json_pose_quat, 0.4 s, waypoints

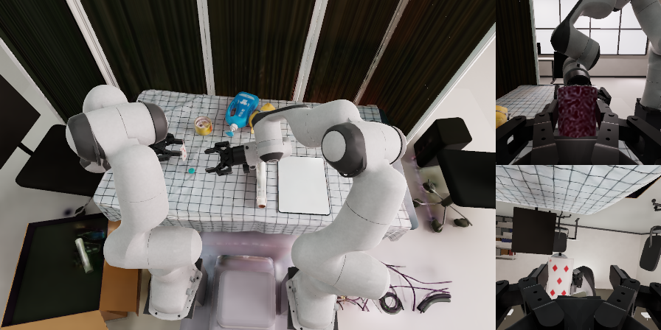R 398 186 188, -18 96 -20, -98 -20 -9, 75. L 412 295 243, 4 -100 -1, -100 -4 0, 43. Camera -200 -8 1108, 54 3 -84, 9 -100 2
{"right": {"position": [0.398, 0.186, 0.188], "rotation": [0.427, -0.617, 0.466, 0.469], "gripper": 0.075}, "left": {"position": [0.412, 0.295, 0.243], "rotation": [0.486, 0.514, -0.492, 0.507], "gripper": 0.043}}

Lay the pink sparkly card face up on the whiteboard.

{"right": {"position": [0.421, 0.260, 0.210], "rotation": [0.484, -0.515, 0.485, 0.515]}, "left": {"position": [0.413, 0.296, 0.242], "rotation": [0.485, 0.515, -0.494, 0.505], "gripper": 0.003}}
